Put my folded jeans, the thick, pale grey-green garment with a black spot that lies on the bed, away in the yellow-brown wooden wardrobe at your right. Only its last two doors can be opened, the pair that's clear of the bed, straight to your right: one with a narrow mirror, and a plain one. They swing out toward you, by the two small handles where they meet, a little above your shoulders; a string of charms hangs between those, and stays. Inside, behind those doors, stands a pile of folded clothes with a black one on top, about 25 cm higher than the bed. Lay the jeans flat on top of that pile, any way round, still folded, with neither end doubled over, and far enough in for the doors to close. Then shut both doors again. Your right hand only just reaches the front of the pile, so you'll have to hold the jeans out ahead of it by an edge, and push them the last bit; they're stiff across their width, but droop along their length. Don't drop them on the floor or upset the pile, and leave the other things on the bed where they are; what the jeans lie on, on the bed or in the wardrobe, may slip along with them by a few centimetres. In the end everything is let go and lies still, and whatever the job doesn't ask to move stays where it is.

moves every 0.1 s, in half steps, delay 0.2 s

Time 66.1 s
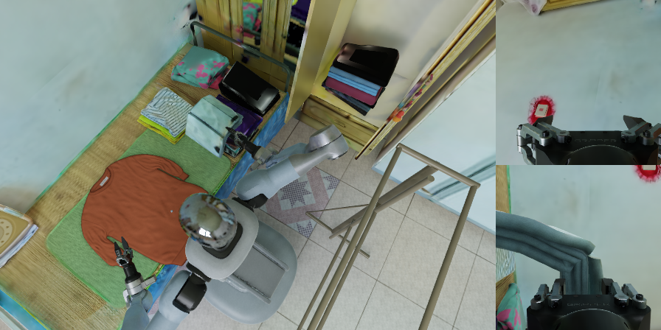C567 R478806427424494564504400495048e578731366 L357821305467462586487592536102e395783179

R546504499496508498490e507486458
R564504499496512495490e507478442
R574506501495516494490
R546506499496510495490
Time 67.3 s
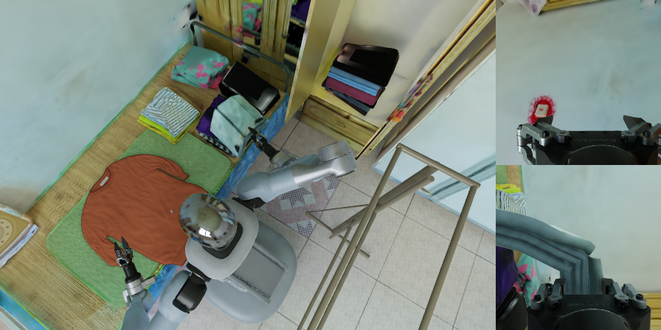C567 R503806426436501577499400500048e578721346 L357821305467462586487592536102e395783179

R518502500
R514502498
R512504498
R510504500
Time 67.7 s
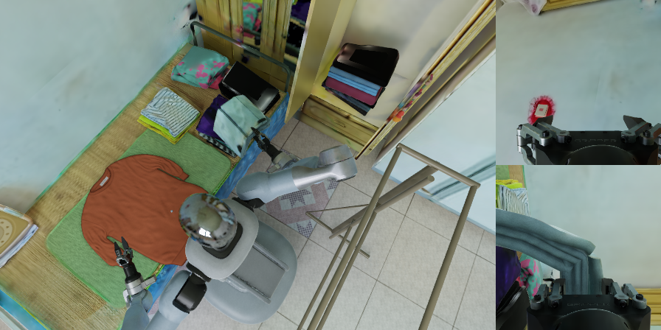C567 R505806426437502578498400501048e578720342 L357821305467462586487592536102e395783179

R506504501
R506502501
R504502499
R506502501
R503504500
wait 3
R532498497496510498490
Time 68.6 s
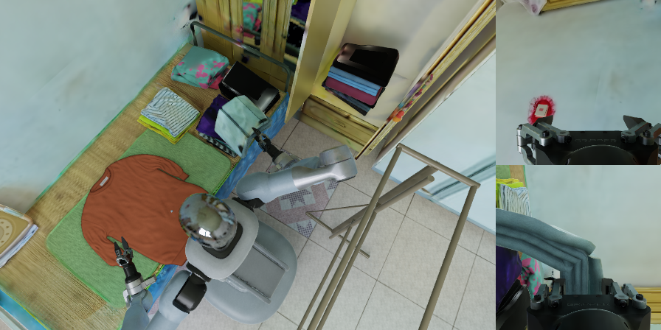C567 R506806426438503578498400502048e578719341 L357821305467462586487592536102e395783179

R560498494495516497490
R575498493495518497490
R543498495496510498490e492488462
R546498496497512497490e490486456
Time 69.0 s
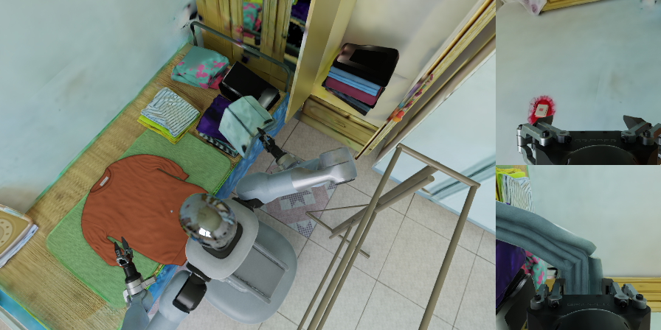C567 R516806425445506583497400505048e576716337 L357821305467462586487592536102e395783179

R559494493496516498490
R572494490495520497490
R575494490495522497490
R574496488495522497490
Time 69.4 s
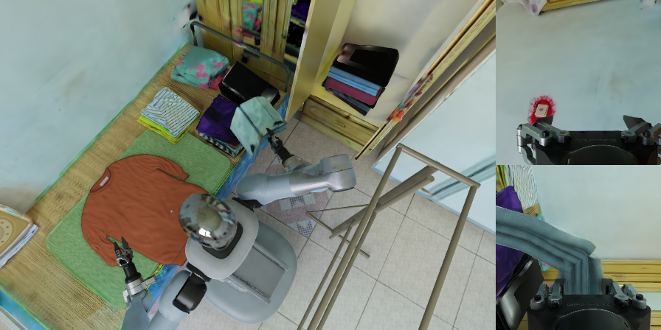C567 R528805424454509588495400508048e572712330 L357821305467462586487592536102e395783179

R572494490495522497490
R542496494497512500490
R540496492497514500490
R560494491497520500490
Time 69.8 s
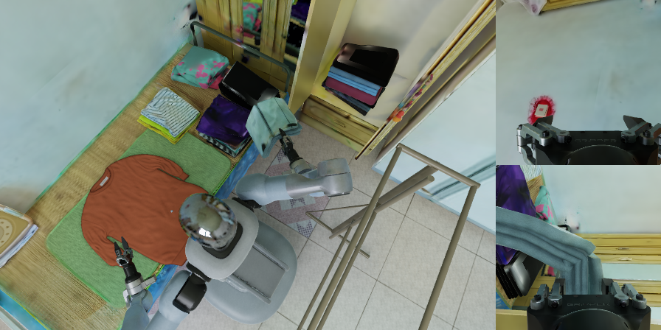C567 R541804422467513594495401512048e567707324 L357821305467462586487592536102e395783179

R576492489496524498490
R543498493496512498490
R545498494497514500490e485484513
R563496494497522500490e483482514
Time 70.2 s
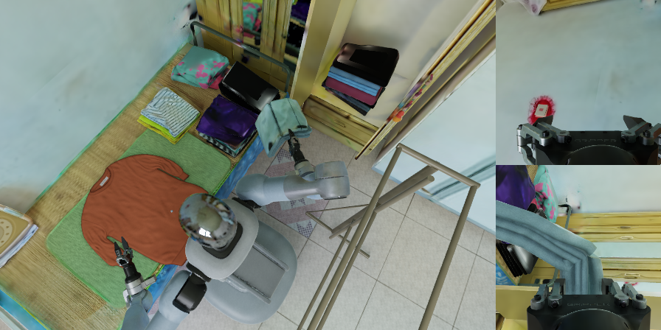C567 R552803420479515597496401514048e564704322 L357821305467462586487592536102e395783179

R575492493496526498490
R573492494497524500490
R573492494497524500490
R574492495499526498490e486484517
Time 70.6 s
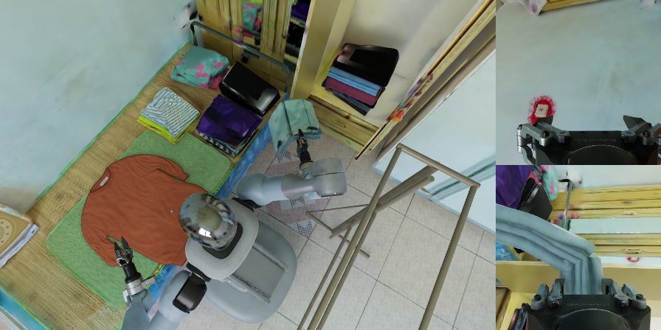C567 R565802420495516599499401516048e561701323 L357821305467462586487592536102e395783179

R544494497499514498490e490486526
R541496502499514498490
R563492507500522500490
R571488511500524500490
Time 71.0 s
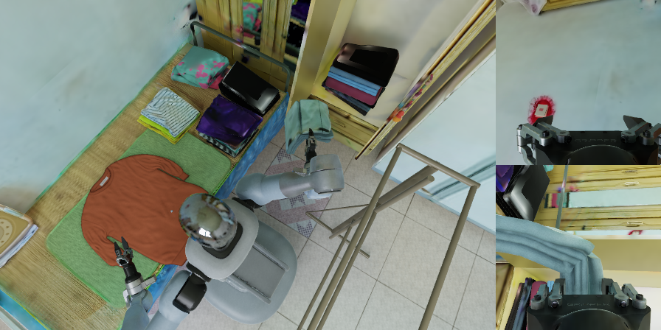C567 R577801419509517598502401517048e559699325 L357821305467462586487592536102e395783179

R568488522500522497490e497494531
R567486533502522496490e500496541
R559488540503520497490
R548488548503518497490
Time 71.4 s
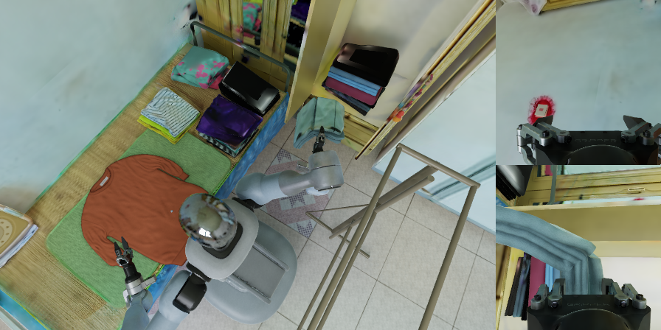C567 R591799423527516595505401516048e559699329 L357821305467462586487592536102e395783179

R539488559503514497490
R532486567503512497490
R531486568503514497490
R526486572505512496490
